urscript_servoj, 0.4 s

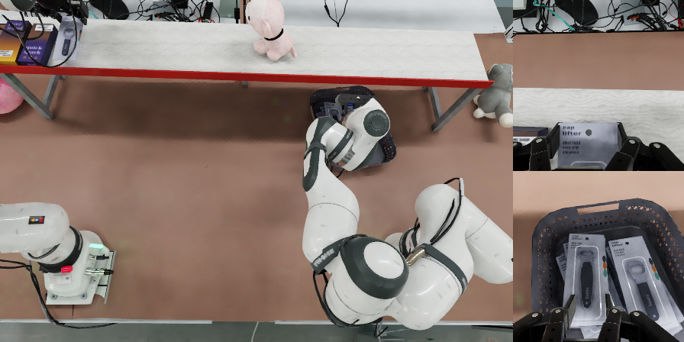R joints -52 -71 101 -152 106 139 -29, 438 -349 90, 51 -3 -86, -4 -100 2, 40. L joints 4 6 -5 -109 4 131 -1, 663 539 329, 29 3 -96, 0 -100 -3, 68. Camera -165 -25 1075, 40 -2 -92, 0 -100 2
servoj([-0.9068, -1.2452, 1.7676, -2.6551, 1.8512, 2.4342, -0.5078]) # right
rq_move(140) # right
servoj([0.0715, 0.0998, -0.0824, -1.8949, 0.0647, 2.2911, -0.0239]) # left
rq_move(59) # left

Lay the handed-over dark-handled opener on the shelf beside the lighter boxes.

servoj([-0.9363, -1.2470, 1.7732, -2.6319, 1.8850, 2.4211, -0.5667]) # right
rq_move(142) # right
servoj([0.0819, 0.1081, -0.0820, -1.8819, 0.0121, 2.2886, 0.0317]) # left
rq_move(174) # left
